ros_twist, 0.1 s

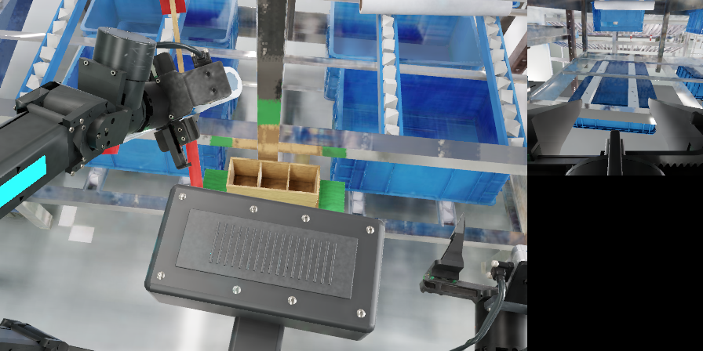R 247 -257 185, 100 -1 -7, 1 100 -4, 86. L 383 157 140, 63 -23 -74, 74 49 47, 43. Camera 6 -24 767, 41 8 -91, 19 -98 0

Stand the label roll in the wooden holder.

right_twist: {linear: {x: 0.000, y: 0.000, z: 0.000}, angular: {x: 0.00, y: 0.00, z: 0.00}}
right_gripper: {position: 0.086}
left_twist: {linear: {x: -0.016, y: -0.118, z: 0.070}, angular: {x: -0.64, y: -0.18, z: 0.12}}
left_gripper: {position: 0.000}
